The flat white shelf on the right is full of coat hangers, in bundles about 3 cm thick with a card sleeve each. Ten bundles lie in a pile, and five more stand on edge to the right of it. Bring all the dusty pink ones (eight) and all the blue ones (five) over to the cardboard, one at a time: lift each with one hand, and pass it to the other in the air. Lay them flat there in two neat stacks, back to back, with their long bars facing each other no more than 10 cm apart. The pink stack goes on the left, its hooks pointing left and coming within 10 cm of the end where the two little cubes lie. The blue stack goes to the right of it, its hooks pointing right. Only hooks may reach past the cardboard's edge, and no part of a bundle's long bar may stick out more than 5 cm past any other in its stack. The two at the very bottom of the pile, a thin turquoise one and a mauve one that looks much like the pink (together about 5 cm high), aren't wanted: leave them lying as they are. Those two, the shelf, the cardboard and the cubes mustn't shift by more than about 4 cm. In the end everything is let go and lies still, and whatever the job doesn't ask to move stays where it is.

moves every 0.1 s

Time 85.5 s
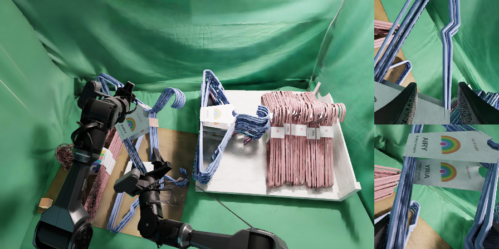C557 R456673331479524595583453530078 L441643362495570572554442560040

R498506500
R498504500
R499503500
R499503500
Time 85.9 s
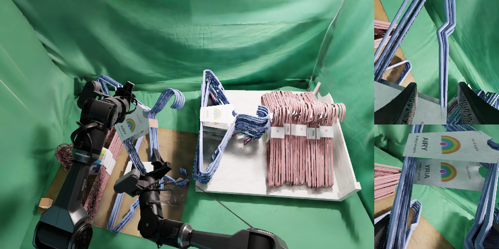C557 R456673330479525595583454531078 L441643362495570572554442560040

R500502500
hold
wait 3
L500507506
L501513511
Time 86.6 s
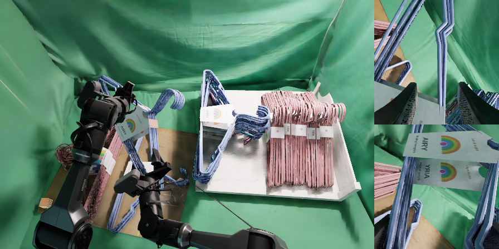C557 R456674330479525595583453531078 L441643362495569572555442560040

L502522517498500499500
L503529523
L503531523
L503528521
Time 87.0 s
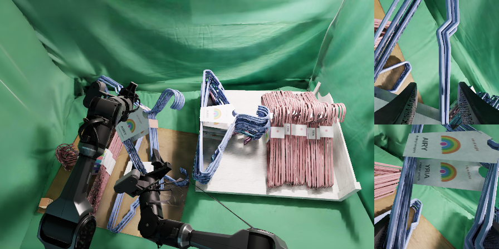C557 R456674330479525595583453531078 L441650368495571570554443561040

L502521516
L502516513
L502511509
L501508506
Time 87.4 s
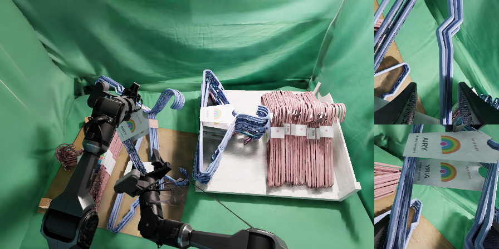C557 R456674330479525595583453531078 L441654370496571571555443561040

L501506504
L501506504
L501506504499500499460
L501506504499500499460
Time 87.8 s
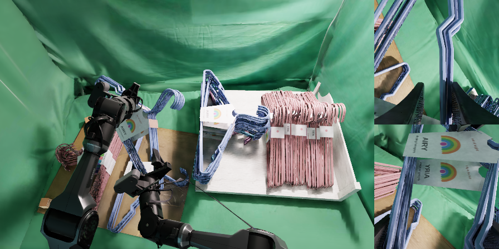C557 R456674330479525594583453531078 L441654371496571570554443561020

L501505503499500499475
L501503502499500500487
L501502501500500500487
R500498501 L500501501500500500487
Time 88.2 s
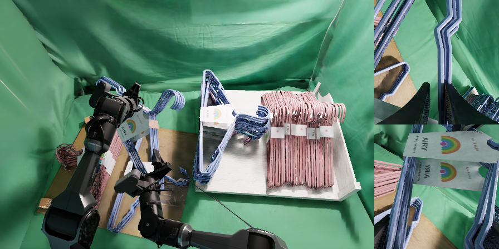C557 R456675330479526594583453531078 L442655371496571570555443561014

R500498501
R500498500
R499498500501500500522
R499498500501500500522
R500498500501500500518
